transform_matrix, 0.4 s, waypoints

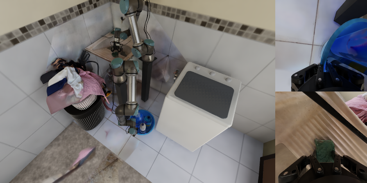R 414 -57 -53, -6 35 -93, 53 81 27, 63. L -323 319 -803, 9 -33 -94, 29 -90 34, 8. Camera -784 774 1001, 42 -44 -79, -72 -69 0
right matrix: -0.847 0.528 -0.065 0.414 0.475 0.806 0.353 -0.057 0.239 0.268 -0.933 -0.053; gripper: 0.063
left matrix: 0.954 0.287 0.088 -0.323 0.300 -0.897 -0.326 0.319 -0.014 0.337 -0.941 -0.803; gripper: 0.008

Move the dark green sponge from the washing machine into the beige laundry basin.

right matrix: -0.848 0.526 -0.069 0.416 0.472 0.807 0.354 -0.060 0.242 0.268 -0.933 -0.059; gripper: 0.023
left matrix: 0.954 0.287 0.088 -0.324 0.300 -0.897 -0.324 0.319 -0.014 0.335 -0.942 -0.804; gripper: 0.000
